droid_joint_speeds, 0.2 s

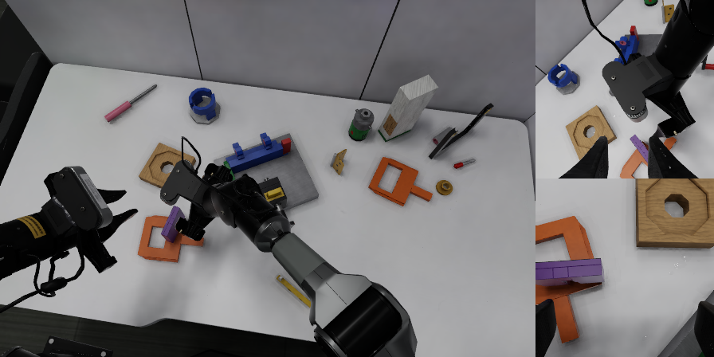R joints 51 130 -102 14 39 -36, 342 139 101, 20 49 -85, 96 -27 7, 91. L joints -12 53 -50 -21 47 49, 256 197 300, 61 -38 -69, -70 -67 -25, 26. Camera 101 -46 870, 38 6 -92, 16 -99 0

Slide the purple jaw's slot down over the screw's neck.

[0.06, 0.03, -0.01, 0.08, 0.04, -0.08, 0.08, -0.02, -0.02, -0.04, 0.05, 0.03, -0.14, 0.74]
